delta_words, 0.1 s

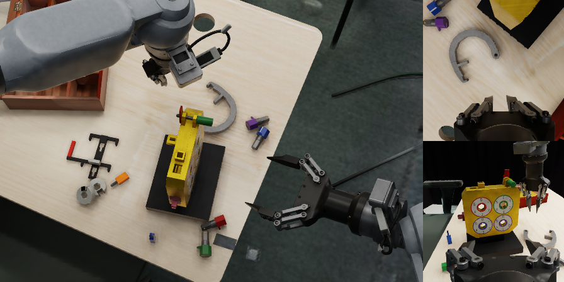R 81 898 304, -84 36 41, 44 0 90, 90. L -79 953 528, -3 99 16, -89 5 -46, 25. Camera 1015, 0 92 39, 100 0 0

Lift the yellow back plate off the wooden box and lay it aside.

L left 15 up 3 away 6 tipnear 1 ccw 3 open 1
